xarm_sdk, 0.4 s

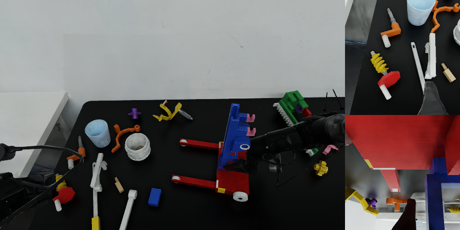R 361 -122 83, 18 73 -66, -97 23 -1, 73. L 209 298 258, 70 0 -72, 6 -100 6, 40. Camera 20 25 635, 68 3 -73, -1 -100 -4
right.set_servo_cartesian([360.8, -121.9, 82.5, -179.3, 49.0, -102.8])
right.set_gripper_position(621)
left.set_servo_cartesian([208.9, 297.7, 258.0, 175.2, -44.1, 7.0])
left.set_gripper_position(341)

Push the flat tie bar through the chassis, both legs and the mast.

right.set_servo_cartesian([357.6, -135.1, 100.2, -179.2, 49.8, -102.2])
right.set_gripper_position(626)
left.set_servo_cartesian([218.5, 275.9, 205.3, 174.1, -32.6, 6.7])
left.set_gripper_position(325)
